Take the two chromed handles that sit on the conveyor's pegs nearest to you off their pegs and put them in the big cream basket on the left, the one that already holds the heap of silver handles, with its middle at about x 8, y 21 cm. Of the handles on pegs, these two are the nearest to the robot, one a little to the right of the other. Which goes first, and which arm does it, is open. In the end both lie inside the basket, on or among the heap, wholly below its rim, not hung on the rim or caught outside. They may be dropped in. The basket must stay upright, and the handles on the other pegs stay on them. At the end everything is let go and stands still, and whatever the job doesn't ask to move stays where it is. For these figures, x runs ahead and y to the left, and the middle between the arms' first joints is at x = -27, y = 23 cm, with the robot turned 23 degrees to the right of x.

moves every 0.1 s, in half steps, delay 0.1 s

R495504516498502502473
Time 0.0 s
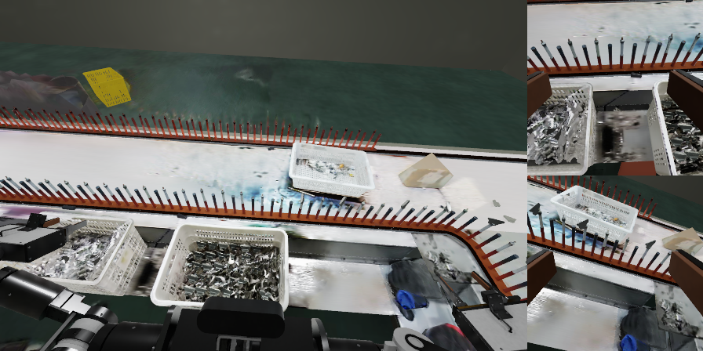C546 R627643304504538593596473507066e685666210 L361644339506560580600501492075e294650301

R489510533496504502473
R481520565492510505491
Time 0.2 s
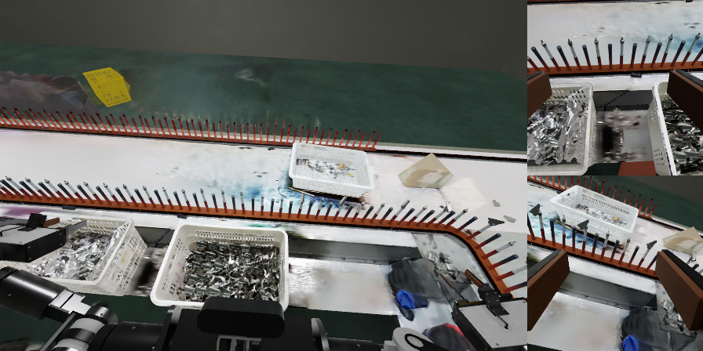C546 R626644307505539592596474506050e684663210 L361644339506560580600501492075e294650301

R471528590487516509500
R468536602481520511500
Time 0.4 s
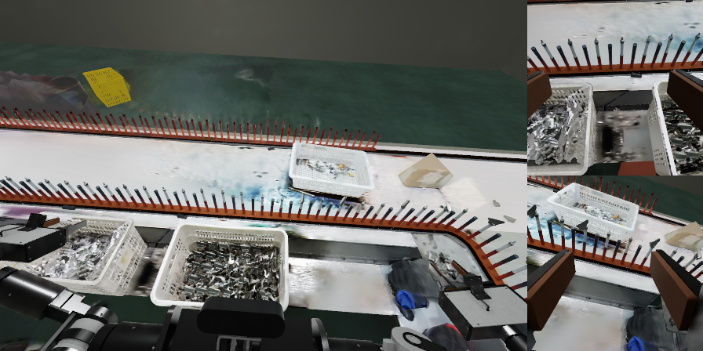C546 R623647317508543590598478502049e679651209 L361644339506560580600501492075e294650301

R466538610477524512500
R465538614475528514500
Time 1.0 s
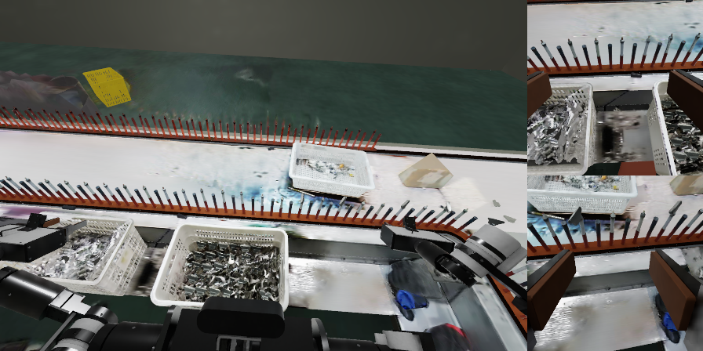C546 R610658354523569569596495473048e647603238 L361644339506560580600501492075e294650301

R465544612473532518500e408440661
R465548612473530518500e417466664
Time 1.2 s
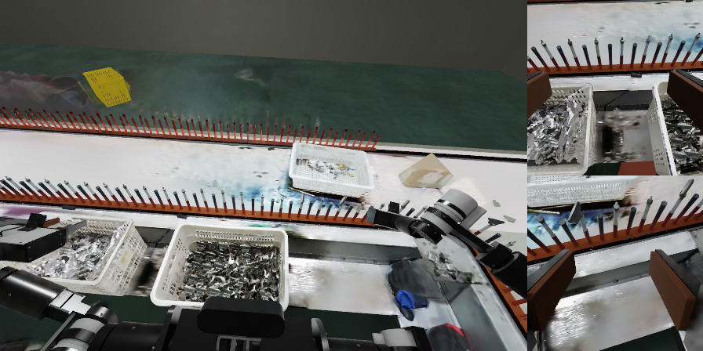C546 R607663367525577558592498462048e637597256 L361644339506560580600501492075e294650301

R468550610473528516500
R470556608477528516500
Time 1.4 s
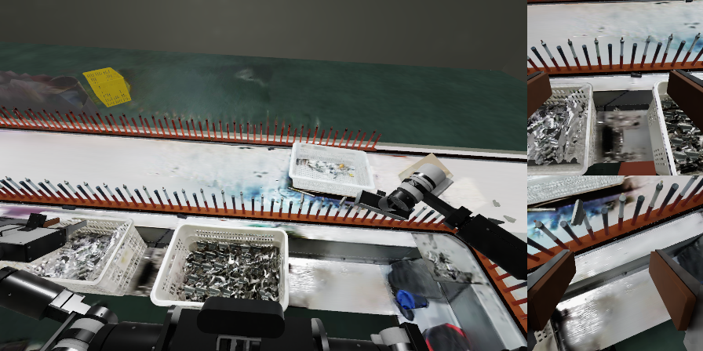C546 R603668379526585547588500452048e629595274 L361644339506560580600501492075e294650301

R472562608479526516500
R478570601481522513500
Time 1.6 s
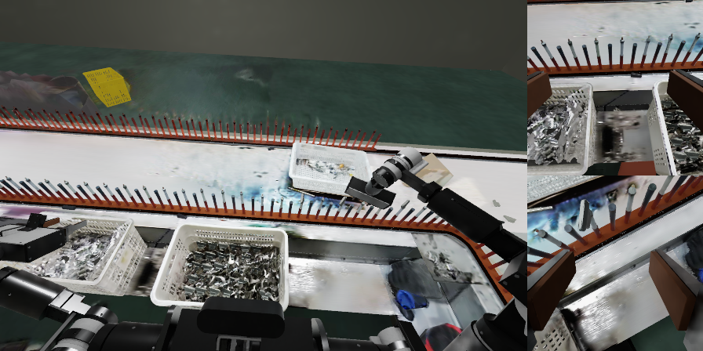C546 R600674391524590537582501443048e624598291 L361644339506560580600501492075e294650301

R483578593483518511500
R493574570487512507500
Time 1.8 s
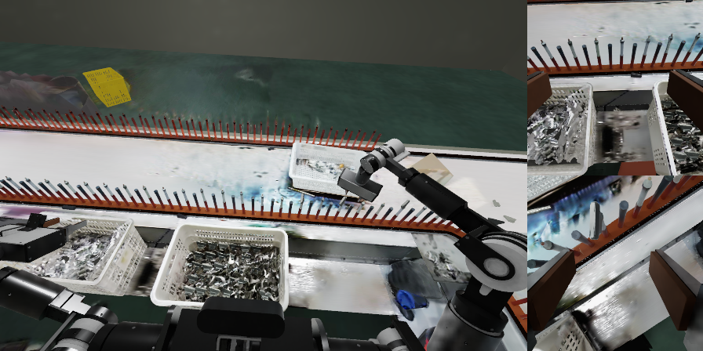C546 R598682401523593530578501437048e620602304 L361644339506560580600501492075e294650301

R500568548494508504500
R504548528
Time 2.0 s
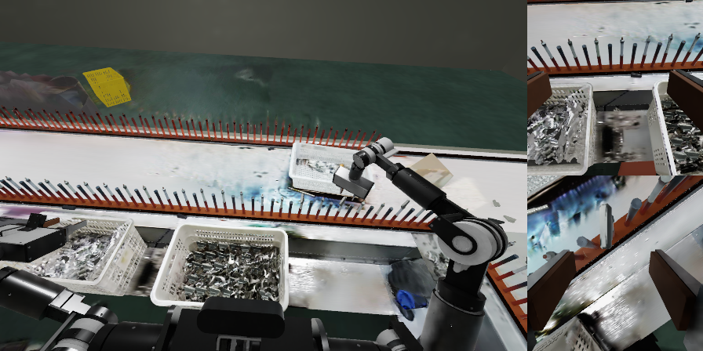C546 R598689407522594527576500435048e619607312 L361644339506560580600501492075e294650301

R505532512
R504514504
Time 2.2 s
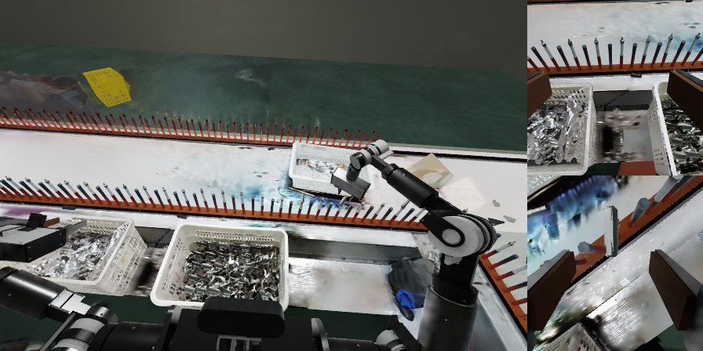C546 R598693408522594526576500435048e619608315 L361644339506560580600501492075e294650301

hold
hold
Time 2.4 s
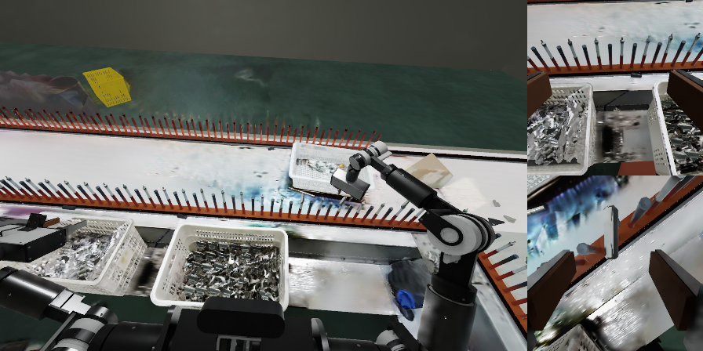C546 R598693408522594526576500435048e619608315 L361644339506560580600501492075e294650301

hold
R506516506
R511530513
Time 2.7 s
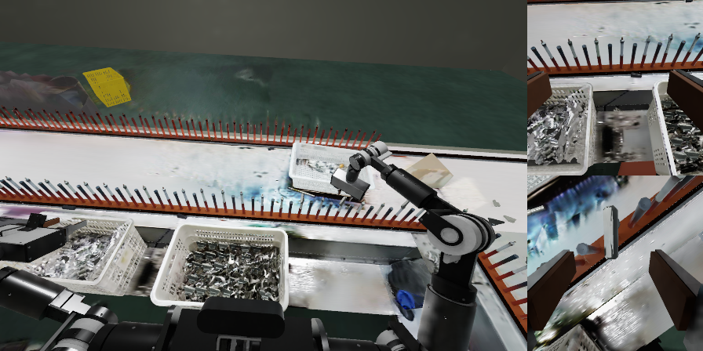C546 R599695409522594526576500435048e619609316 L361644339506560580600501492075e294650301

R515544517498498500500
R517554519
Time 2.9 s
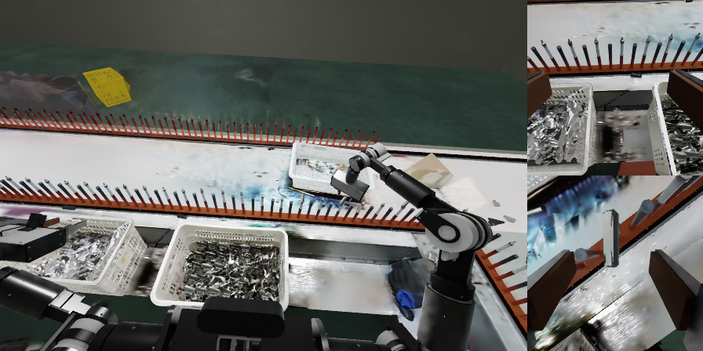C546 R600699411522594526576500435048e620611318 L361644339506560580600501492075e294650301

R515552515
R513546511
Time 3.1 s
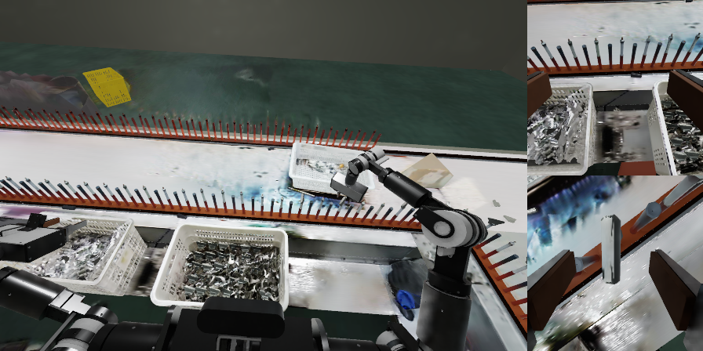C546 R602705413522594526576500435048e621613321 L361644339506560580600501492075e294650301

R508532507
R504520504
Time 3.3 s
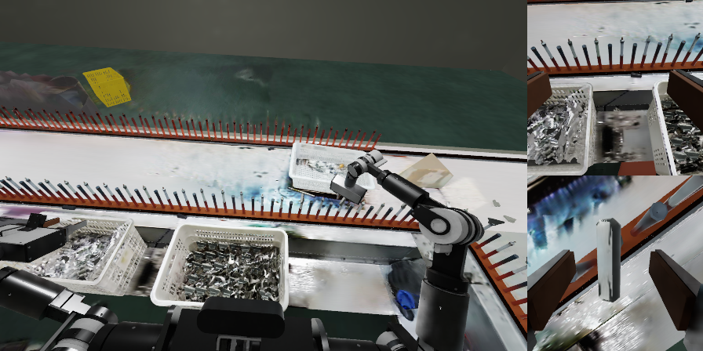C546 R603709414522594526576500435048e621614322 L361644339506560580600501492075e294650301

R502510502
hold
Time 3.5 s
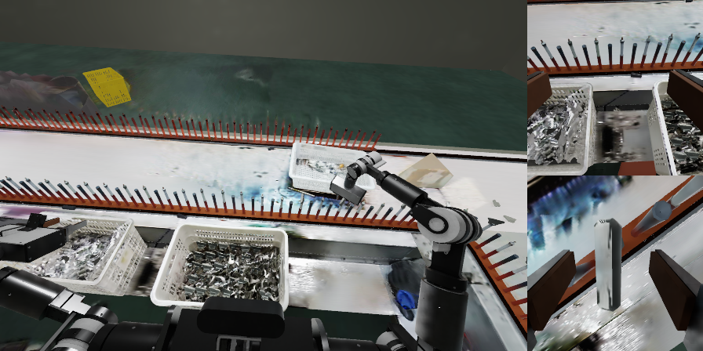C546 R603710414522594526576500435048e621615323 L361644339506560580600501492075e294650301

hold
hold
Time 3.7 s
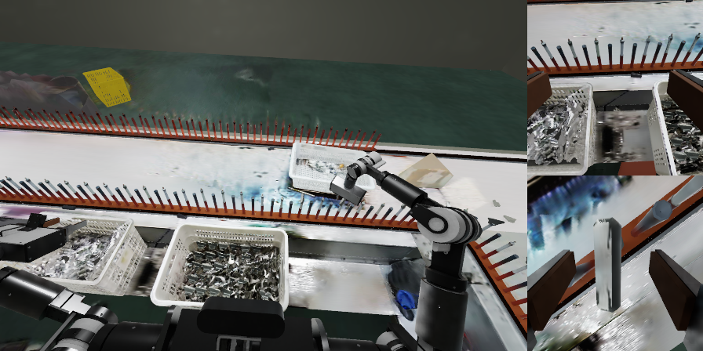C546 R603710414522594526576500435048e621615323 L361644339506560580600501492075e294650301

R502500500500500500460
R502500500500500500460
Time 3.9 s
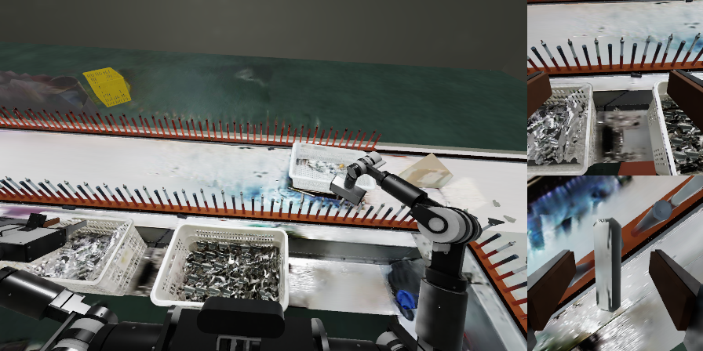C546 R603710414522594526576500435025e622615323 L361644339506560580600501492075e294650301

R500500500500500500475
R500500500500500500487
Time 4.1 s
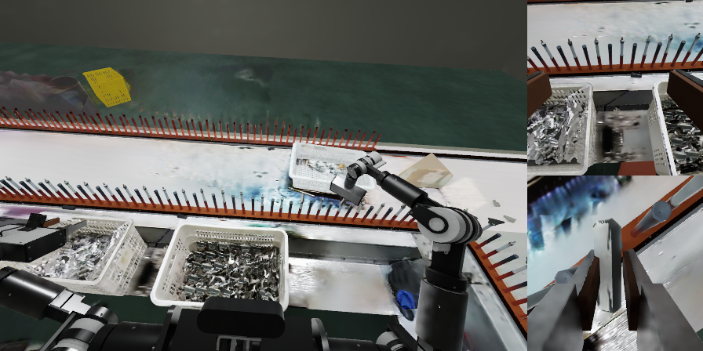C546 R603710414522594526576500435013e622615323 L361644339506560580600501492075e294650301

R500500500500500500487
R500500500500500500487
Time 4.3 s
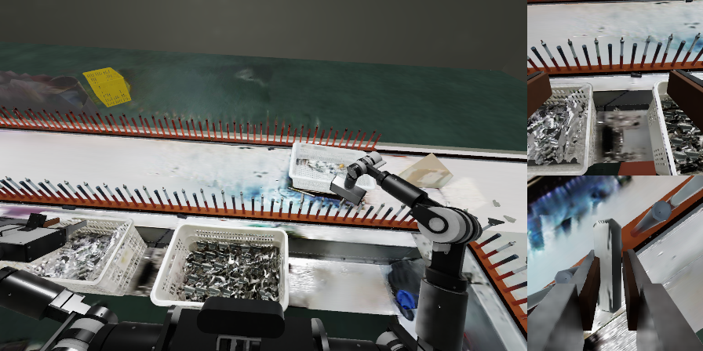C546 R603710414522594526576500435013e622615323 L361644339506560580600501492075e294650301

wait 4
R500482500
R500464500
R494438498
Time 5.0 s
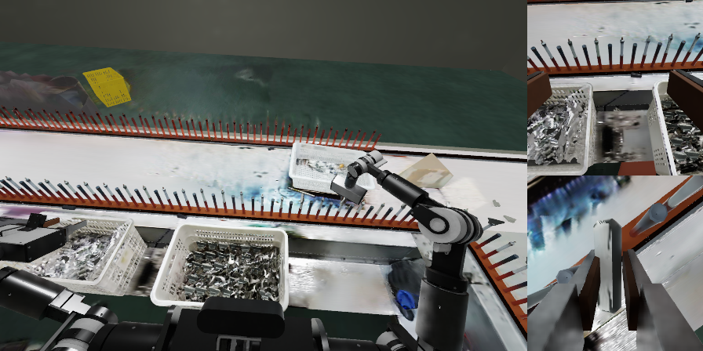C546 R604706414522594526576500435013e621614322 L361644339506560580600501492075e294650301

R488418495
R465436483
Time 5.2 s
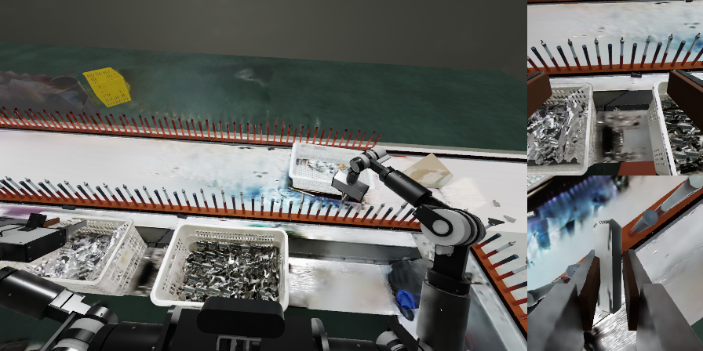C546 R603697413522594525576499435013e620612320 L361644339506560580600501492075e294650301

R444460470502496500490
R419484456500494500490
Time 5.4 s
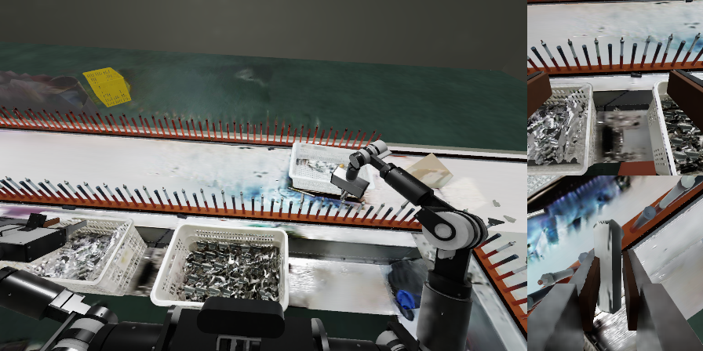C546 R596693410522594526577500436013e617609317 L361644339506560580600501492075e294650301

R398504444498494502490
R392510440498490502490
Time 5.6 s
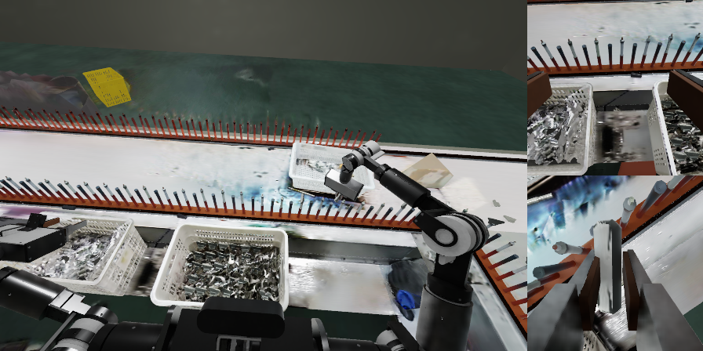C546 R585694404520594526578500438013e613607315 L361644339506560580600501492075e294650301

R392510438498488500490
R392510438498488500490
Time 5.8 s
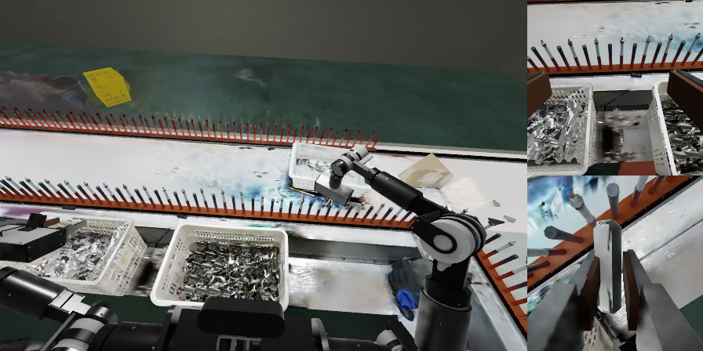C546 R573695397519595526581500441013e607605312 L361644339506560580600501492075e294650301

R392512438498488502490
R392512438496488502490
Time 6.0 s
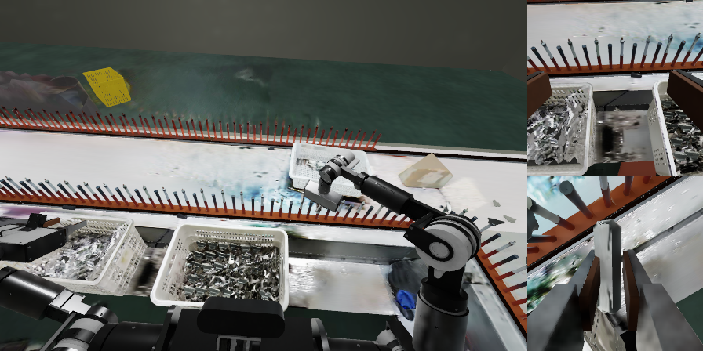C546 R561696390517595526584500445013e601604310 L361644339506560580600501492075e294650301

R390510438496488502490
R390512440496486502490
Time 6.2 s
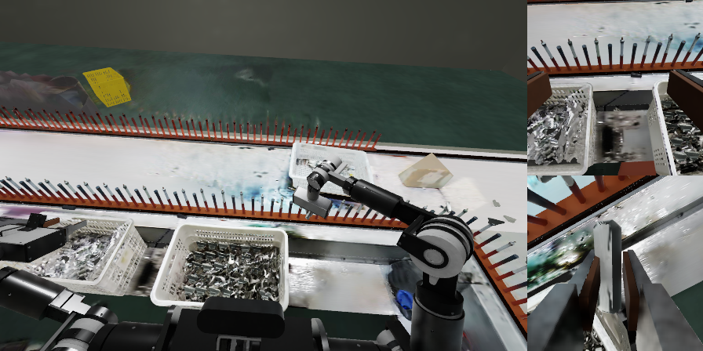C546 R549698383515596525586500449013e595603309 L361644339506560580600501492075e294650301

R392512440496486502490
R392512438498486502490e454510504
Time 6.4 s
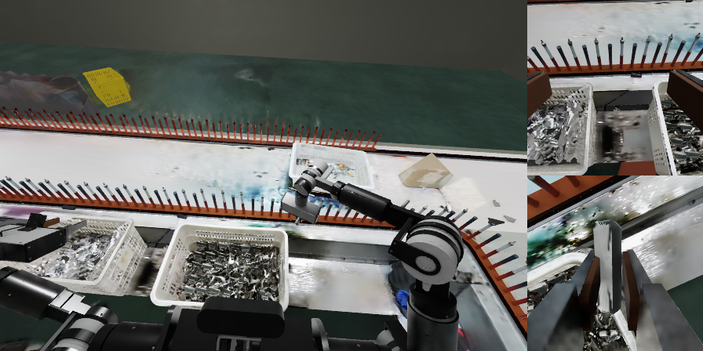C546 R537699376513596524589499454013e590603308 L361644339506560580600501492075e294650301

R392512438498486502490e455514511
R390512438496486502490
